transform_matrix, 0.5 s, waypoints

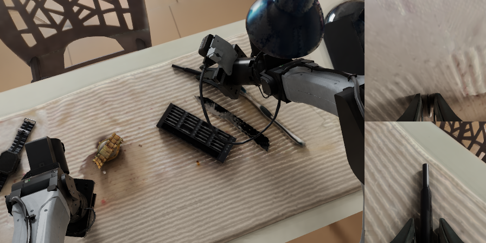R 506 -110 16, 50 63 -60, 78 -63 -1, 24. L 305 227 16, 0 -1 -100, 90 -44 0, 13. Camera 159 71 824, 30 -11 -95, -35 -94 0
right matrix: 0.381 0.780 0.497 0.506 0.465 -0.626 0.626 -0.110 0.799 -0.008 -0.601 0.016; gripper: 0.024
left matrix: 0.435 0.900 0.001 0.305 0.900 -0.435 -0.008 0.227 -0.006 0.004 -1.000 0.016; gripper: 0.013

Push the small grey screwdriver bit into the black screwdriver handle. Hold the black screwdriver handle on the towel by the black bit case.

right matrix: 0.379 0.780 0.498 0.506 0.465 -0.626 0.626 -0.110 0.800 -0.006 -0.600 0.017; gripper: 0.000
left matrix: 0.434 0.901 -0.002 0.305 0.901 -0.434 -0.007 0.228 -0.007 0.001 -1.000 0.016; gripper: 0.000
